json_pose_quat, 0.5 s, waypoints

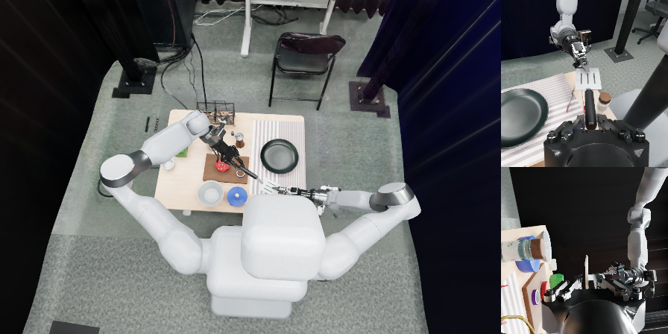R 321 -72 168, 13 99 7, 7 -8 99, 19. L 395 77 229, -36 -62 -70, -91 41 10, 19. Camera -21 28 1351, 35 1 -94, 5 -100 1
{"right": {"position": [0.321, -0.072, 0.168], "rotation": [0.018, 0.069, 0.678, 0.731], "gripper": 0.019}, "left": {"position": [0.395, 0.077, 0.229], "rotation": [0.350, 0.513, -0.765, 0.173], "gripper": 0.019}}

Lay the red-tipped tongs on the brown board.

{"right": {"position": [0.311, -0.130, 0.158], "rotation": [0.007, 0.104, 0.678, 0.728], "gripper": 0.020}, "left": {"rotation": [0.350, 0.514, -0.764, 0.172], "gripper": 0.000}}
